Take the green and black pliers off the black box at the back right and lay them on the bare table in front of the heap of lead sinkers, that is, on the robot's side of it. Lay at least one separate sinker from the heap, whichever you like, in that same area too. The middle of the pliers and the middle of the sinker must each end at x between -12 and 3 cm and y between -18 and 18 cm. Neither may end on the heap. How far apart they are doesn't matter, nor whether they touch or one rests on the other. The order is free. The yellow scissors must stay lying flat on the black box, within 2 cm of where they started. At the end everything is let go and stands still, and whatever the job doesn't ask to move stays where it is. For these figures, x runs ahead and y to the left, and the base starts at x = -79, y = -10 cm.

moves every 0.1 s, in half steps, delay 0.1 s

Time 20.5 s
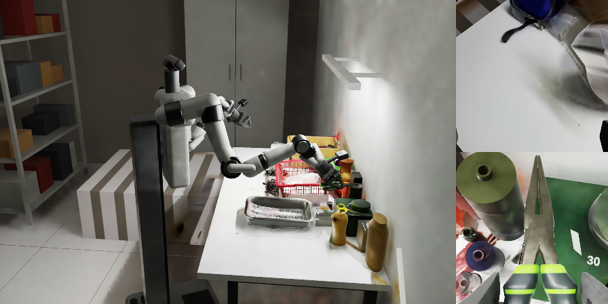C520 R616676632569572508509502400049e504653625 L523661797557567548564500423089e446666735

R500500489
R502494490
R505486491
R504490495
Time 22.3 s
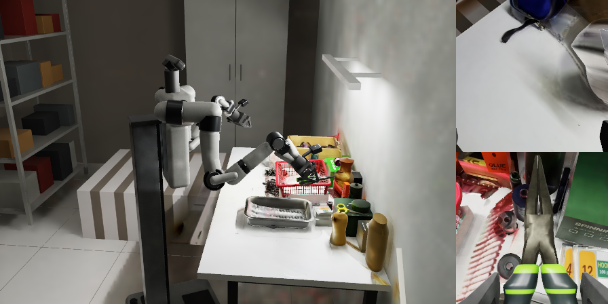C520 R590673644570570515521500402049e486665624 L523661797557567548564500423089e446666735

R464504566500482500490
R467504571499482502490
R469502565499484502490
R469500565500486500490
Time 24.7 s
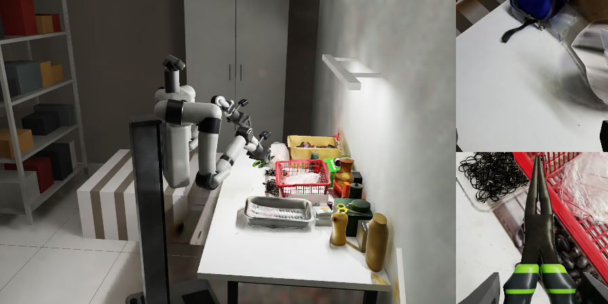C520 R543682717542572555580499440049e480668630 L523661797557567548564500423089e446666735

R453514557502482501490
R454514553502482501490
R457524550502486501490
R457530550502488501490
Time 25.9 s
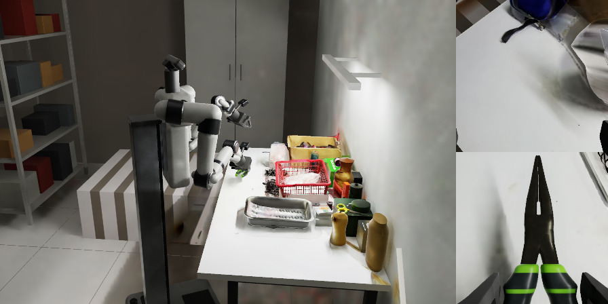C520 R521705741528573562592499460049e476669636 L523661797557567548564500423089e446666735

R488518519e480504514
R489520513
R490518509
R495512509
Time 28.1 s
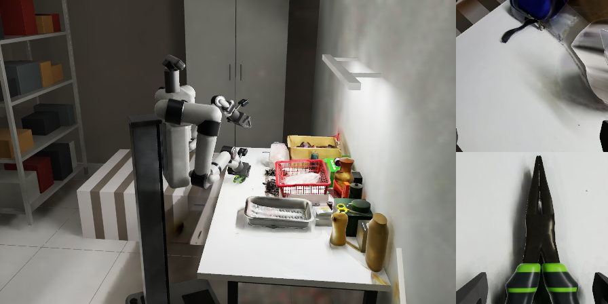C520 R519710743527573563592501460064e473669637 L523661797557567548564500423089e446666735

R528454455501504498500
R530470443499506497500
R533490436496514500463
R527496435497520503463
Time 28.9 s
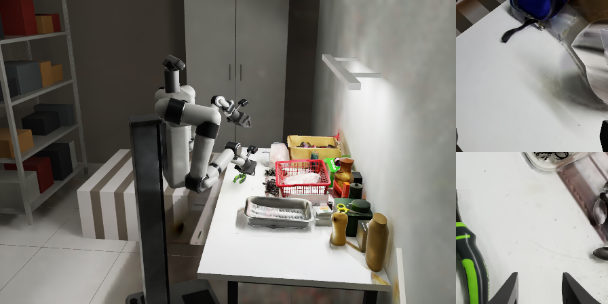C520 R532703721539574555581501441027e467671630 L523661797557567548564500423089e446666735

R527502435497524503500e459506501
R529500436497524503500
R531494441500524500500
R519490467501516498500
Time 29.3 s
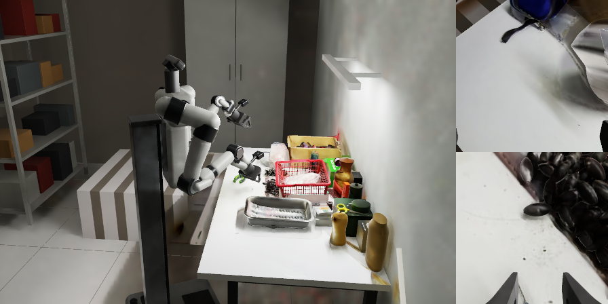C520 R538705708546576545570500428027e461672630 L523661797557567548564500423089e446666735

R514496475500514500500
R519498473500514500500
R523498468500516500500
R517494479501512498500e484502515
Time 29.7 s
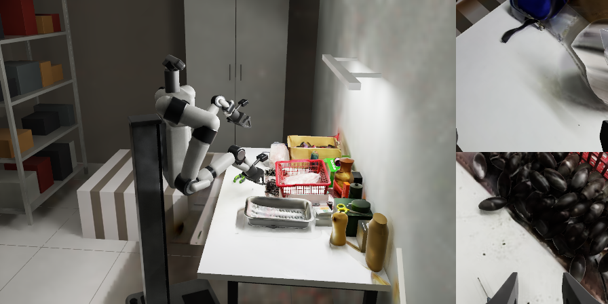C520 R542707702550577540563500422027e458673631 L523661797557567548564500423089e446666735

R511494487503508499500e482500519
R511498487503508499500
R513498488501510498500
R512496492501508498500
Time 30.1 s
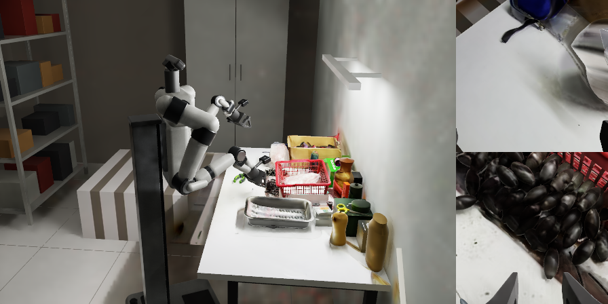C520 R543707699551577538559501419027e455673634 L523661797557567548564500423089e446666735

R514496490501508498500
R515500484499508497500
R513502488499508497500
R508502490499506497500
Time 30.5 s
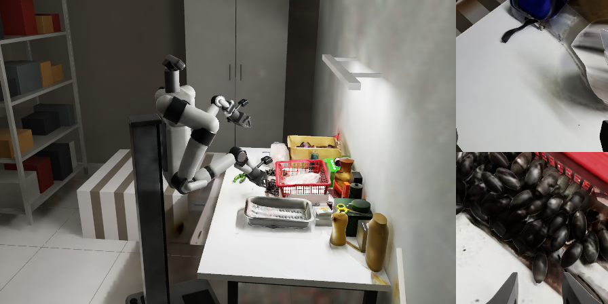C520 R545708697553577536555501417027e454673635 L523661797557567548564500423089e446666735

R506498496
R503496499
R505496498
R503496497
R503496499
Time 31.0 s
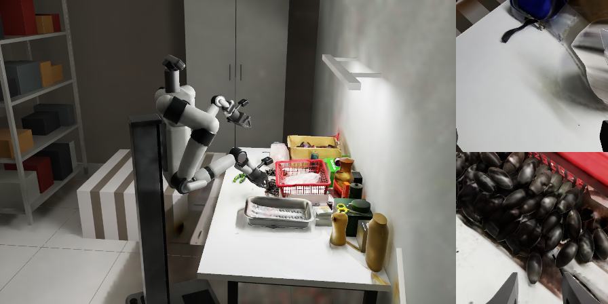C520 R546708697554577535554501416027e454673636 L523661797557567548564500423089e446666735

R503496499
R502496501
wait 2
R501510509500498500496
R502524518
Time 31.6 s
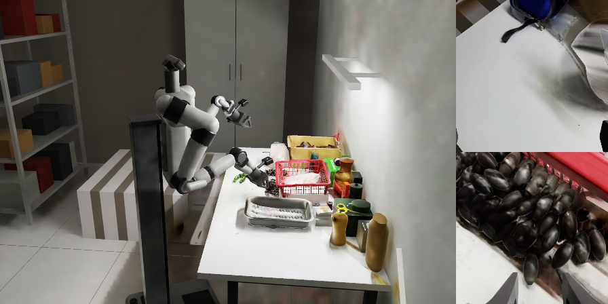C520 R546708697555576535554500416026e454674636 L523661797557567548564500423089e446666735

R503532514
R508528507
R507516505
R504510500
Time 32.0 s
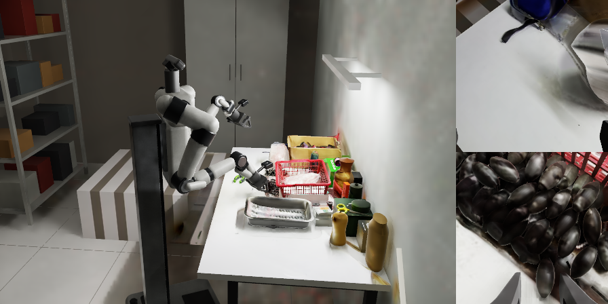C520 R546715699554577535554500416023e454674637 L523661797557567548564500423089e446666735

R504500501502498501476
R502498501502498501476
R502498501500500500489e497498507
R499500502501498503490e495498509
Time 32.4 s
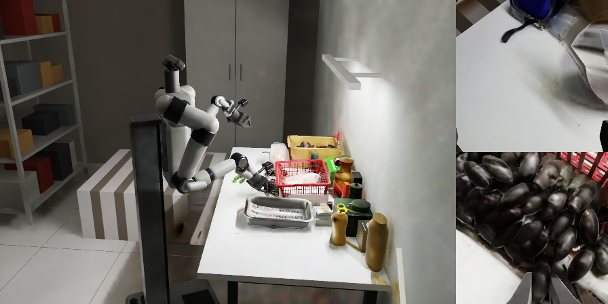C520 R547715699555576534554499416010e454674637 L523661797557567548564500423089e446666735

R499498504503498503490
R496490499
R494478498
R489460502501494498490
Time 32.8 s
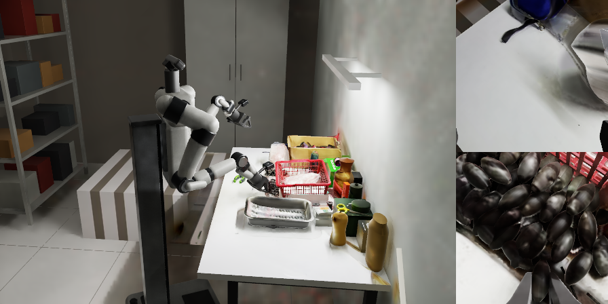C520 R547714698553577534554500416010e454674637 L523661797557567548564500423089e446666735

R484448509501488498490
R486466510500490500490
R497484501
R500494500
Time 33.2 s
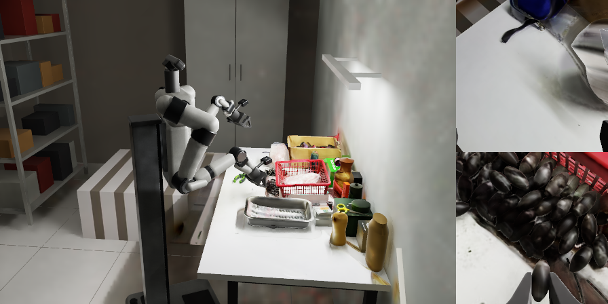C520 R545708699552577537558500418010e455673636 L523661797557567548564500423089e446666735

R500496500
R500496500
R500496500
R500496500
hold
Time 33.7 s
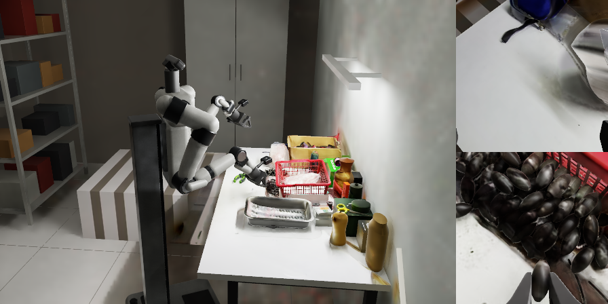C520 R545708700552577538558501419010e455673636 L523661797557567548564500423089e446666735

hold
hold
hold
R477498521500488500490
R454498542500476500490
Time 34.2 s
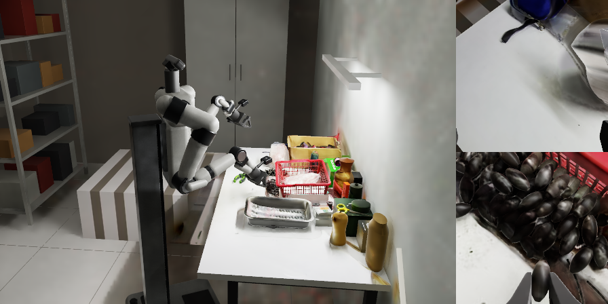C520 R544708701551577539560501420010e455673635 L523661797557567548564500423089e446666735

R447500550500474500490
R455500545499476497490
R454498547499474497490
R454500547498474499490
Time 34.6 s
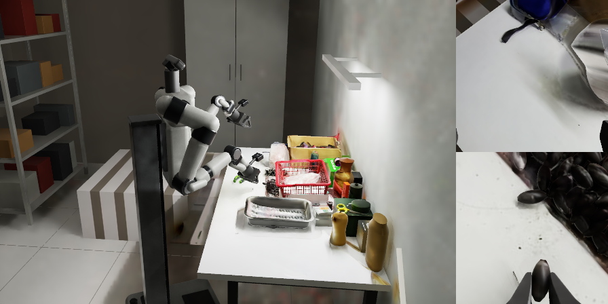C520 R532707711543576548574501433010e457673631 L523661797557567548564500423089e446666735

R460508538498478499490
R466508532498480499490
R470508527498484499490
R483514517498490499490
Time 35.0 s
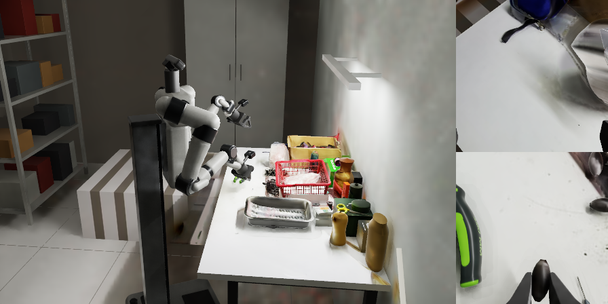C520 R525708718536577553583501444010e460672628 L523661797557567548564500423089e446666735

R492522510e509496493
R494526504498496499490
R497520503
R499516504
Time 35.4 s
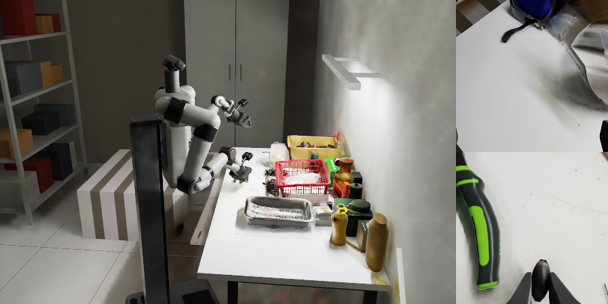C520 R523711720534577554585500447010e461672628 L523661797557567548564500423089e446666735

R499516504
R499514504
R501510503
R502510501
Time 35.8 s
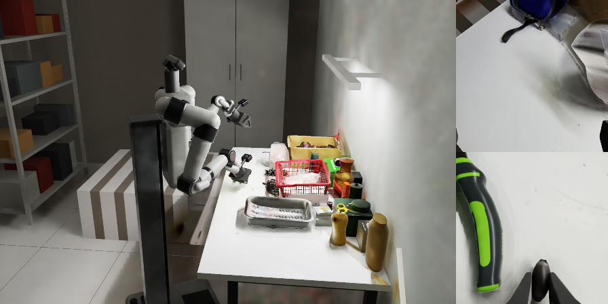C520 R523713721534577554585500447010e461672627 L523661797557567548564500423089e446666735

R503508499
R503506497
R503504499
R504502500
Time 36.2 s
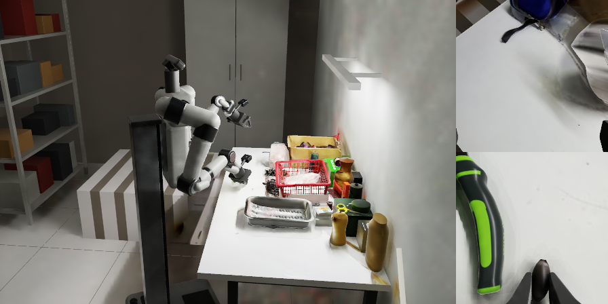C520 R522714721534577555585500447010e461672627 L523661797557567548564500423089e446666735

R503502499
R503502499
hold
hold
hold
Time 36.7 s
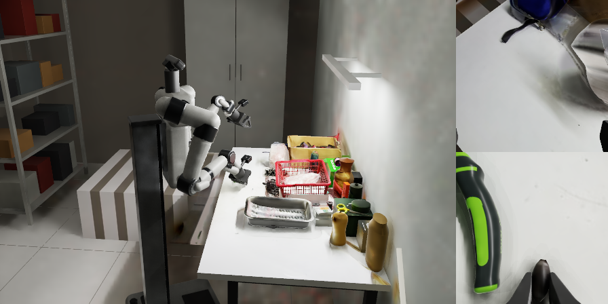C520 R523715721534577554585500447010e461672627 L523661797557567548564500423089e446666735

R502498501502498501515
R500498500500498500515
R500500500500498500513
hold
